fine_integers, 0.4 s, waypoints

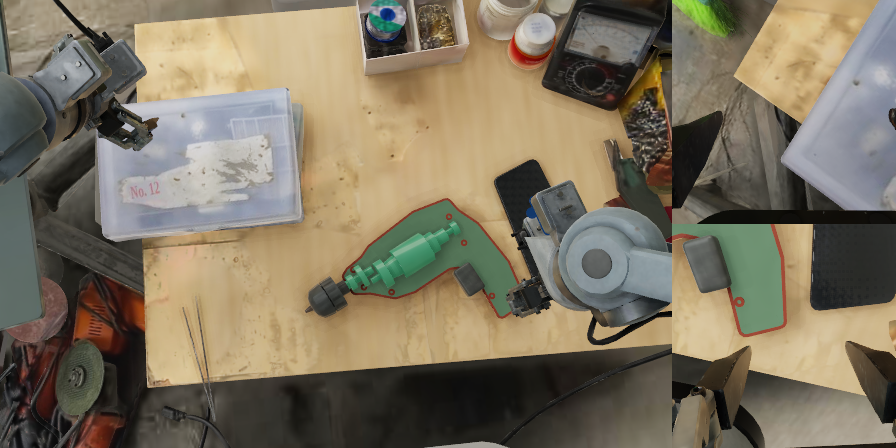R 235 -266 84, 0 -2 -100, 29 -96 2, 65. L 525 210 173, 43 -25 -87, -81 -54 -24, 101. Camera 139 2 1168, 19 -2 -98, -10 -99 0
23506,-26561,8410,30913,4544,-91,6490,52550,21021,17292,26359,-15094,7998,10140

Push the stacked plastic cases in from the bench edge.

23396,-28516,10935,31020,4603,-23,6598,51957,24259,13836,23522,-21782,2993,10140
